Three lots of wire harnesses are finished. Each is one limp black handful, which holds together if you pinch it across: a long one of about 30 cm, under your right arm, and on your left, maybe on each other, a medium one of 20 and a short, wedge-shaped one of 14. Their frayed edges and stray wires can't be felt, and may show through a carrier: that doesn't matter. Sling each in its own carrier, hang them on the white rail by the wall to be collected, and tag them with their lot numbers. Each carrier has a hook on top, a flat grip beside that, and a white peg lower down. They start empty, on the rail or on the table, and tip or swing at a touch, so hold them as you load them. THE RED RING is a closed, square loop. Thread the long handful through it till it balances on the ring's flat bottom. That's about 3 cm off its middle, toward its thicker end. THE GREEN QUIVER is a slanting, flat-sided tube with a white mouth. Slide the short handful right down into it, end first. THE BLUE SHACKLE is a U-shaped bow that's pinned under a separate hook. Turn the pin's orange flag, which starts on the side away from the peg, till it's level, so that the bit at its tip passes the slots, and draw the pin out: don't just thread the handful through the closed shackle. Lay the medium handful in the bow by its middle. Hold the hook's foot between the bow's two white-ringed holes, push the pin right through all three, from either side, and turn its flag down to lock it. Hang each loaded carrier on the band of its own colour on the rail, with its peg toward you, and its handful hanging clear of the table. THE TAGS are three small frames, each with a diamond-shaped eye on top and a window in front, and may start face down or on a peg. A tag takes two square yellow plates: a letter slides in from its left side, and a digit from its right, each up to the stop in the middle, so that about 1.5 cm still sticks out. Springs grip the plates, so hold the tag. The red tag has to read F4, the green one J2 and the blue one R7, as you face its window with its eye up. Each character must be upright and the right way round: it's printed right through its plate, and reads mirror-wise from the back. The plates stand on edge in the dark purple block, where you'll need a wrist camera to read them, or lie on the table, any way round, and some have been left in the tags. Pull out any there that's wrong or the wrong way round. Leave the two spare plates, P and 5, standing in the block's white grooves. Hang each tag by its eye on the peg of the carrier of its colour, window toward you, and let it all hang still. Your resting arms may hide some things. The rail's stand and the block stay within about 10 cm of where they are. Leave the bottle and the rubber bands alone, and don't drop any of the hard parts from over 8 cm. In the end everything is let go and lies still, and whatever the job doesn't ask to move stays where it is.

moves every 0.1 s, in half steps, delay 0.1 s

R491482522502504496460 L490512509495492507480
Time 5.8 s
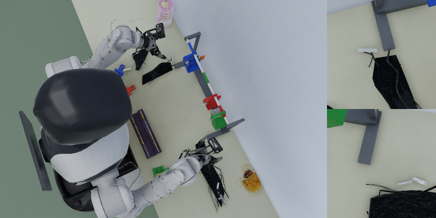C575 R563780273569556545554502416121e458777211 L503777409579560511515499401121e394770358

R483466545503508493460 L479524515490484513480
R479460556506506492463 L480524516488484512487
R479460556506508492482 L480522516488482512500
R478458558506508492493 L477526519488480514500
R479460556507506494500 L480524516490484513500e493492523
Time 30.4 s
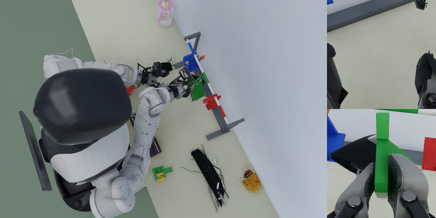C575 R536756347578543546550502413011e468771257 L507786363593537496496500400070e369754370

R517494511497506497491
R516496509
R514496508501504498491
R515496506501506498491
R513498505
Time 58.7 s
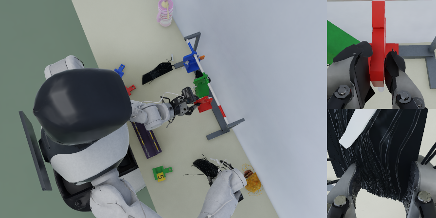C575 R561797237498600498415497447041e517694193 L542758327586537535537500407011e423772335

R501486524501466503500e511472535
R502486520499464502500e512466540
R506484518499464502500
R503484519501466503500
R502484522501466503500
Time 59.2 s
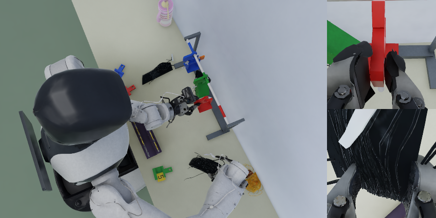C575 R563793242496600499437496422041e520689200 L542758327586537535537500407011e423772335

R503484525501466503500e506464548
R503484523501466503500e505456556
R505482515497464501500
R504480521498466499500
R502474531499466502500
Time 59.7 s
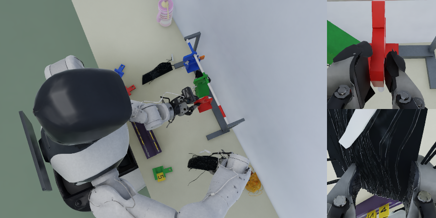C575 R564789249494600499466497406041e521682211 L542758327586537535537500407011e423772335

R502470538501466503500e500472552
R504466543500466500500e497472555
R505462545498464499500
R503458555499464502500
R503454560501466503500
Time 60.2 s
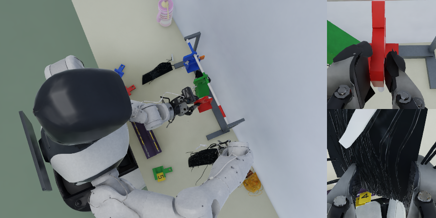C575 R565780260492600497498497400041e521677223 L542758327586537535537500407011e423772335

R505452565502464501500
R505450565502464501500
R504470538500480500500
R504492510e502506501
R502502496e505508489
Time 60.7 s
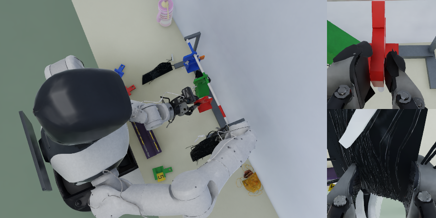C575 R567771274492600496524498403041e519674233 L542758327586537535537500407011e423772335

hold
hold
R500502496
hold
hold
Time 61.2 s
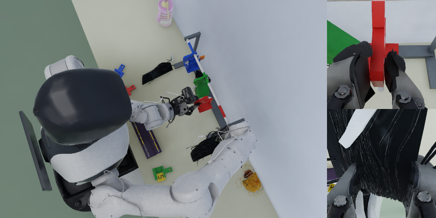C575 R567771274492600496523498403041e520675232 L542758327586537535537500407011e423772335

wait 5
Re509518478
Re518538456
R497500507e521550450
R499500508e519558454
Re517564453
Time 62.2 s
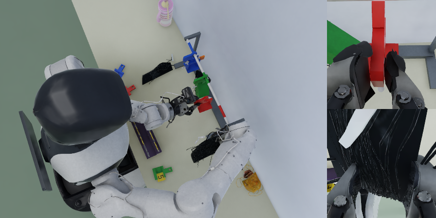C575 R567771274492600494525497403041e523681226 L542758327586537535537500407011e423772335

R501498498504506502500
R503496497504508502500
R509494493
R507496494
R506498496
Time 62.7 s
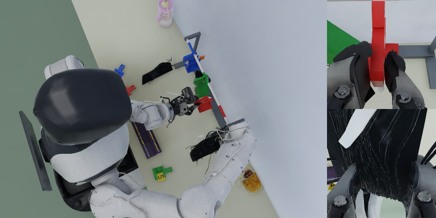C575 R566771274490599496523498403041e525687222 L542758327586537535537500407011e423772335

R505498498
R503498499
hold
hold
hold
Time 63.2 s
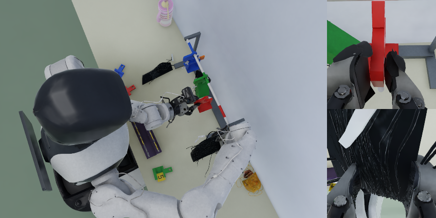C575 R567771274491600496523498403041e525688221 L542758327586537535537500407011e423772335

hold
R497502497
R493506495
R497504497
hold
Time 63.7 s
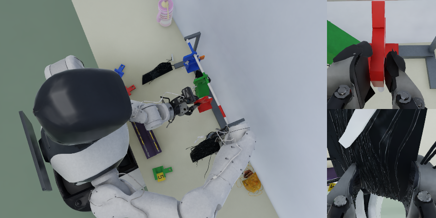C575 R566771273491600496523498403041e525689219 L542758327586537535537500407011e423772336

hold
hold
R511488474500512500500 L503518499507512499491
R523476449500526500500 L504536495513524495491
R523478455501524498500 L500532500512518496491
R520478456501522498500e489474480 L498530499512520498491
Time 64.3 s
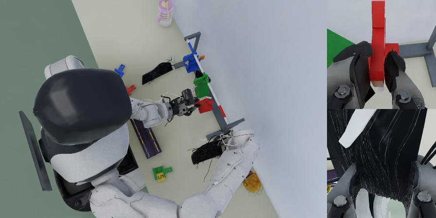C575 R568769267491600497512498401041e524688216 L542762326590534528528504404011e420772342

R522474448500528500500e485468479 L502532494513528495491
R524476454496522498500 L499530502510518496491
R524476454499522497500 L496530498512518496491e472498525
R522472446500528500500 L496532488513526495491
R521478455500524500500e488476488 L494532498510518498491
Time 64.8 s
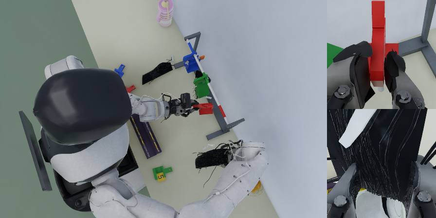C575 R572764255490600498491498400041e521683210 L542769324596527511508513401011e413772351

R522478457501524498500e487472495 L492528494512518496491
R526472444499528497500 L490528483516526494491
R523476455499522497500 L489526489512518498491
R517480464500518500500 L485524485512520498491
R516480461500520500500e490478502 L480522470513530495491
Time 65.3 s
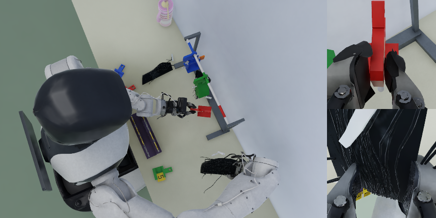C575 R576758244491600501470498405041e518679206 L540776321597524496491524403011e407770360

R518480462500520500500e489474506 L474528470518532494491
R516482468496514498500 L472528469518532494491
R508490486499508497500 L473526467518532492491
R502496496 L473526467518532492491
R493502512500494500500e496480520 L472526464518532494491
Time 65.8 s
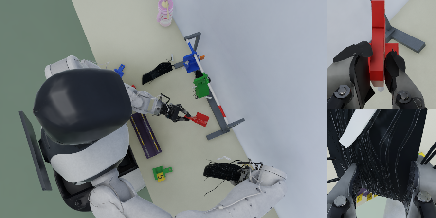C575 R578755238491600502459498409041e517675207 L532783313594520471465538414011e404767369

R488506523500490500500e497476529 L472526464518532494491
R483512530498482499500 L471524460518532492491
R479518539498478499500 L471526455518532492491
R473524554500474500500 L470524453516532494491
R468528560499470502500 L472522454515530495491
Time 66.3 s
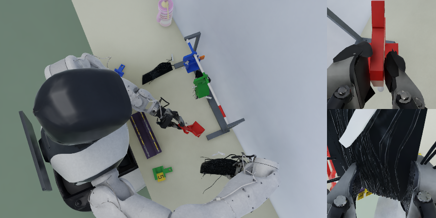C575 R575758246491600501471498404041e517673211 L524790302583521448446553435011e405763376

R476520542499478502500e502490538 L481514468510520496491
R477520545500478500500e501488539 L480514466510518496491
R478524547496474498500 L474518454513524495491
R477520545498476499500 L478514460510522496491
R474522546500476500500 L478514458510520496491
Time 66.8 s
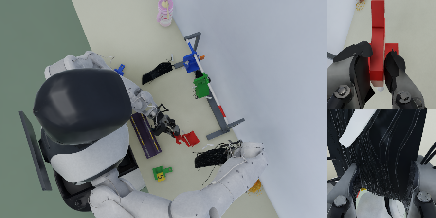C575 R570764259491600498494498400041e518672220 L517795292571525434436561454011e409762378

R474524552500472500500 L473518450513524495491
R476522546499478502500 L475512455510522496491
R479520541499480502500 L481510462509518495491
R483518536500480500500 L482510464509516495491e513506490
R483514536500482500500 L483510467508516497491
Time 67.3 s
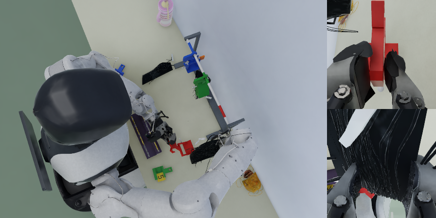C575 R565769270491600497514498401041e519673227 L511799282560529425432568472011e414762378

R487512527500486500500 L487506473505512498491
R490510520500490500500 L492504482503508497491
R496506509 L496492488503506499491
R498502504 L500484494
L503478493501504498491
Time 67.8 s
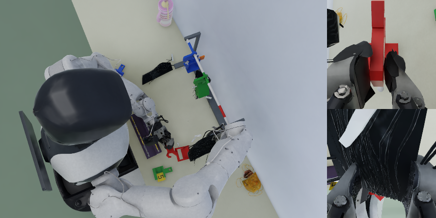C575 R563772275491600496523498403041e520674230 L509800277553532422431570481011e416762376

L502480494
L503482497
L502480494501502498491
L503486497
L503490499
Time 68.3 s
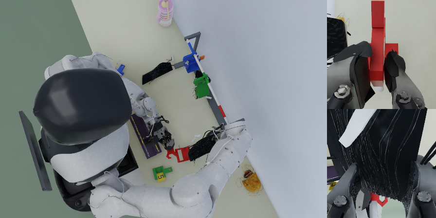C575 R563772275491600496523498403041e520674230 L509797276552532421431570483011e417762377

L503494499
L503496499
L502496501
L502496501
hold
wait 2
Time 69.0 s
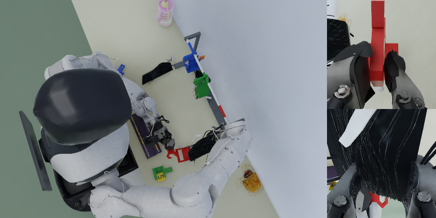C575 R563772275491600496523498403041e520674231 L509796276552532421431571483011e417762377

L505492489491494501491
L511486479481488503491
L512484477481488505491
L514486482485490505491
L515478491488492502491
L513476499493496501491
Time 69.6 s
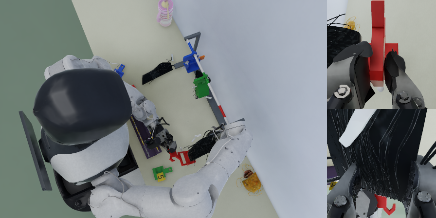C575 R563772275491600496523498403041e520674231 L512791272558523422432566469011e417765372

L515470506
L517466507
L516464509
L516466509
L513466510
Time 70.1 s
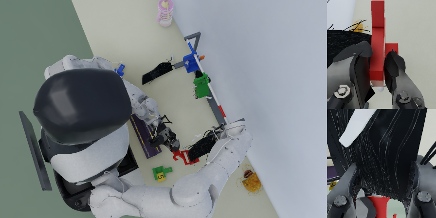C575 R563772275491600496523498403041e520674231 L516784273559521422432565466011e418764373

L513464510
R498502499 L511466509
L511466509
R498504499500500500506 L510470508
R498504499 L510472508500498500491
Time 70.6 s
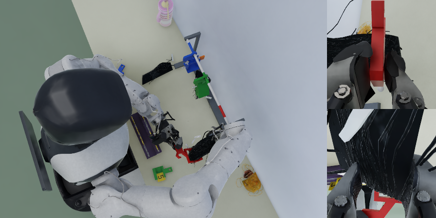C575 R563772275492600496523498403039e520674230 L518775275559521422432565466011e420763374

R496506498 L510476508498500504491
R494508498500502500506 L510478508498500506491
R494508498 L511480509500500506491
R493508497499500502506 L509476504498502506491
R493510497 L509474504498502506491
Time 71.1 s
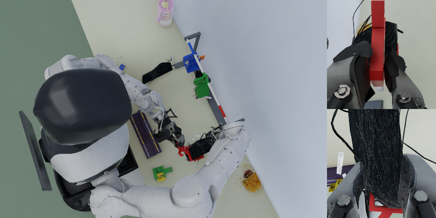C575 R562773275492600496523498403034e520675230 L520770277557524421428561466011e422762375

R500500500500500500506 L500500500500500500491
R500500500 L500500500500500500491
R500500500500500500506
hold
R500500500500500500506
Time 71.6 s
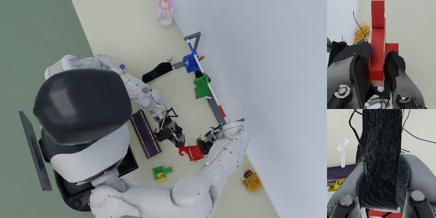C575 R562773275492600496523498403028e520675230 L521769277556525421426559466011e423762375

hold
R500502500500500500506
R500500500
R500500500500500500506
hold
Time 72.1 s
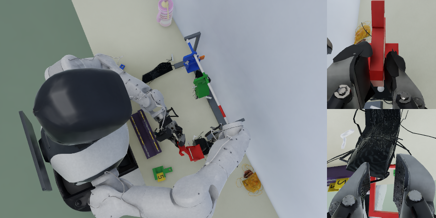C575 R562773275492600496523498403022e520675230 L521769277556524421427559466011e423762375

R500500500500500500506
hold
R500500500500500500506
hold
R500500500500500500506
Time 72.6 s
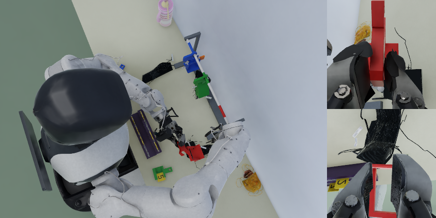C575 R562773275492600496523498403017e520675230 L521769277556524421427559466011e423762375

hold
R500500500500500500506
hold
R500500500500500500506
hold
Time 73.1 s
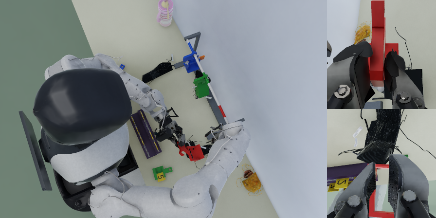C575 R562773275492600496523498403011e520675230 L521769277556524421427559466011e423762375

R500500500500500500506
hold
R500500500500500500506
hold
R500500500500500500506
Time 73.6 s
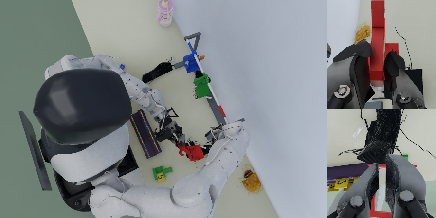C575 R562773275492600496523498403005e520675230 L521769277556524421427559466011e423762375

hold
R500500500500500500506
hold
R500500500500500500506
hold
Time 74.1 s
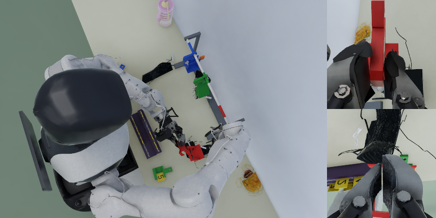C575 R562773275492600496523498403000e520675230 L521769277556524421427559466011e423762375

hold
R500500500500500500540 L485506526500498500491
R500500500500500500540 L472514551502496501491
R500500500500500500540 L471518553
R500500500500500500540 L469514552500496500491
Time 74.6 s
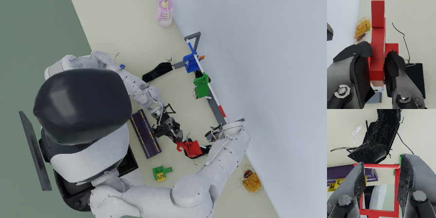C575 R562773275492600496523498403038e520675230 L518770283557525422427559465011e418760379

R500500500500500500540 L467514558500494500491
R500500500500500500540 L471516553501494503491
R500500500500500500525 L470514550501496503491
R500500500500500500511 L465514557502496501491
L469516552
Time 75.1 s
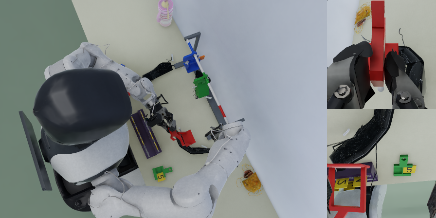C575 R562773275492600496523498403099e520675230 L510774297560525424428559462011e406755387

L469514552501496503491
L469512552501494503491
L471514549e454472516
L480508526e472486506
L486508524500498500491
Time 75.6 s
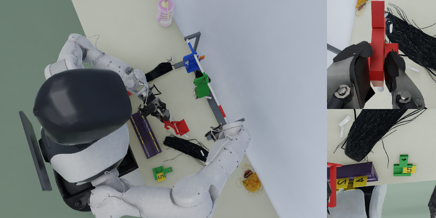C575 R562773275492600496523498403100e520675230 L503777309563527427429558460011e395747393

L484506524
L486510524502498501491
L488506519
L489504515
L490504513500498500491
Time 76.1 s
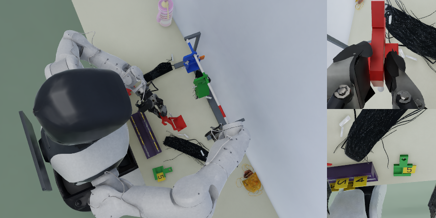C575 R562773275492600496523498403100e520675230 L500778315564527428430558460011e391744395

L492504514
L491502511
L493502512
L494502508
L498502506
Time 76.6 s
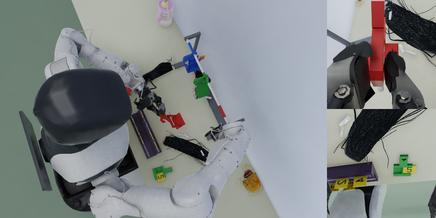C575 R562773275492600496523498403100e520675230 L498779318564527428430559459011e389741396

hold
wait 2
R489528495499512497500
R480556492500526496500
R473552491500520500500
R473552491500520500500
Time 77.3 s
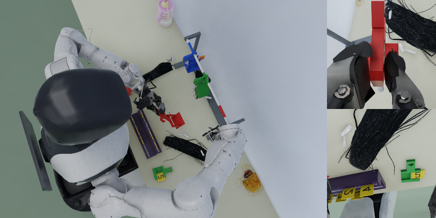C575 R560780274494600496513497401100e521677228 L498779318564527428430558459011e389741396

R474560494501528498500
R473552491500520500500
R473552493500520500500e506514502
R474560494499526497500e506516507
R478552484496520498500
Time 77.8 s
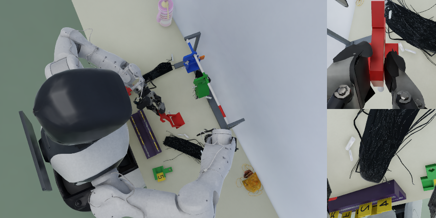C575 R554793273497600499491498400100e523683225 L498779318564527428430558459011e389741396

R475552487498520499500
R477552493499522497500e505518509
R473552491498520499500e504512517
R487530490498510499500
R489524491500508500500
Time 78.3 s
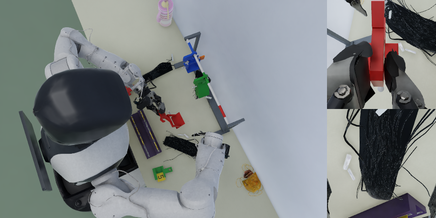C575 R548805271499600498473498404100e525687226 L498779318564527428430558459011e389741396

R489526495499512497500e501504513
R485526494498512499500e500502520
R488522493498506499500
R492518492500506500500
R492516494499506502500
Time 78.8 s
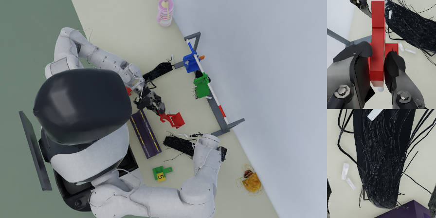C575 R546810270500600498465498406100e525689228 L498779318564527428430558459011e389741396

R493516495498506499500
R493516495498506499500
R493514497500506500500e499502513
R494508500e500498511
R498502495
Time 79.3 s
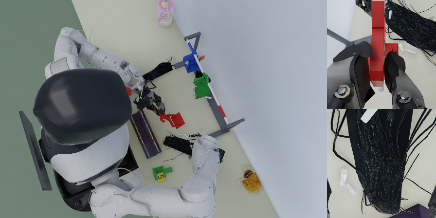C575 R544814270500600498460498408100e526691229 L498779318564527428430558459011e389741396

hold
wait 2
R491524501499500502495
R485544505499498502495
R483542504499498502493
R490534504500500500493
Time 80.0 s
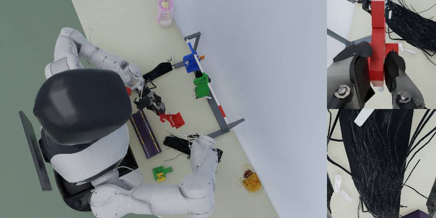C575 R542819270500600497460497408095e526693231 L498779318564527428430558459011e389741396

R498532506500500500493
R495530502500500500493
R497522503500500500493
R497518501500500500493
R499516502500500500493
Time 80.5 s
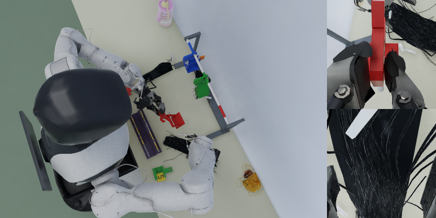C575 R541825270500600497460497408082e527699234 L498779318564527428430558459011e389741396

R499516502500500500493
R499512502500500500493
R499512502500500500493
R499512502502500501495
R499508502
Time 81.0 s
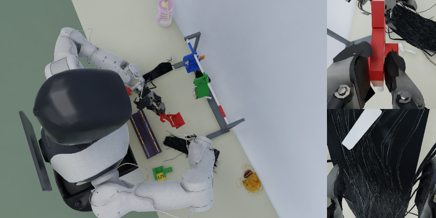C575 R541828270500600497460497408070e527701235 L498779318564527428430558459011e389741396

R499504502
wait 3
R499502502
R499504502
R500504500
R498504499
R498504499
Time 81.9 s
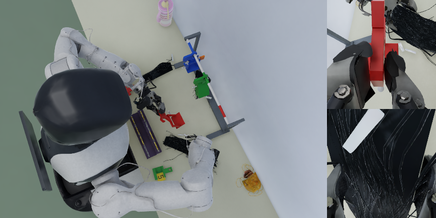C575 R541829271500600498460498408068e527702235 L498779318564527428430558459011e389741396

R498504499
R498504499
R498504499
R498504499
R498504499
R498504499
R498504499
R498504499
R498504499
R498504499
hold
R498502499
R498502499500500500495
R498502499500500500495
R498502499498500499492
R499502497498500499492
R499502497499500502492
R498502495499500502492
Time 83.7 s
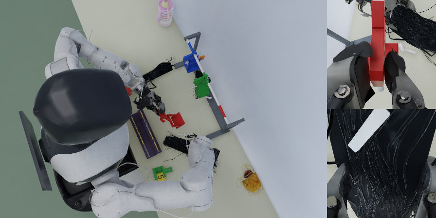C575 R542829271501600498460498408059e527702235 L498779318564527428430558459011e389741396

R498502495498500499492
R496502494498500499492
R496502494499500502492
R498502495499500502492
R498502495498500499492
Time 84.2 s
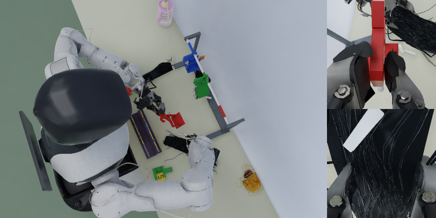C575 R542829271500600498460498408048e527702235 L498779318564527428430558459011e389741396

R498500495498500499492
R498500495499500502492
R498500495499500502492
R498500495497500501492
R498500495498500499492
